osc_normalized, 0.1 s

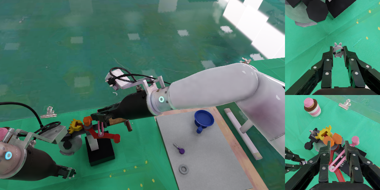R 565 -7 276, 39 65 -65, 65 -69 -31, 28. L 439 104 161, 16 -25 -95, -49 -86 15, 20. Camera 220 -48 763, 63 -19 -75, -20 -98 7

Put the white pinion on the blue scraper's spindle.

[-0.014, 0.010, 0.006, 0.039, 0.048, -0.042, 0.43, 0.019, 0.009, 0.076, 0.013, 0.014, 0.052, 0.85]
